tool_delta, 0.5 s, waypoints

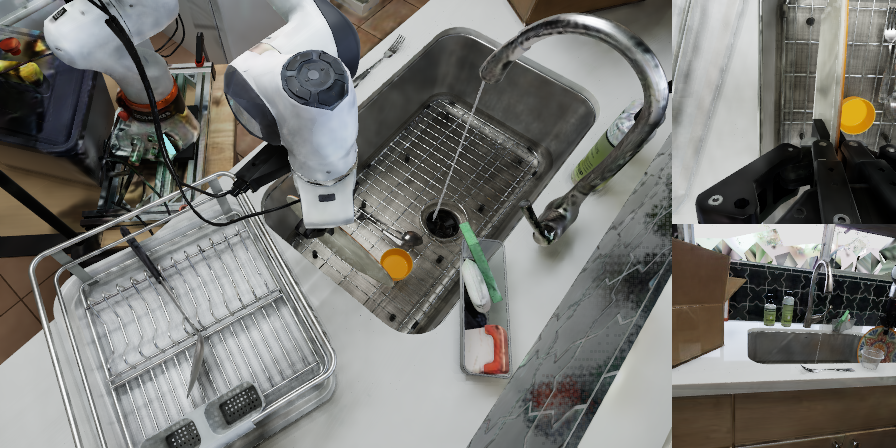R -12 658 334, 2 100 2, 65 -3 76, 5. Camera 976, 0 89 46, 100 0 0

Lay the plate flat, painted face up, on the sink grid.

R491690559440500502496
